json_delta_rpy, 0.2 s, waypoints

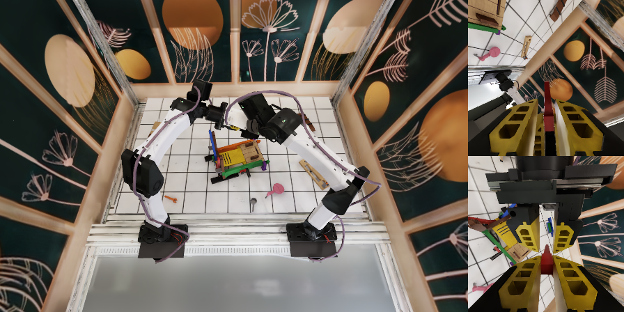R 320 -35 335, 66 28 -70, 75 -28 60, 13. L 342 -20 311, -3 -92 -39, 71 -30 64, 21. Camera -182 3 951, 51 1 -86, -1 -100 -1

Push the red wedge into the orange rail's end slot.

{"right": {"position": {"x": 0.0, "y": -0.1, "z": 0.0}, "grip": 0.00}, "left": {"position": {"x": 2.2, "y": 33.0, "z": 13.5}, "rotation": {"roll": 0.1, "pitch": 0.3, "yaw": 0.8}}}
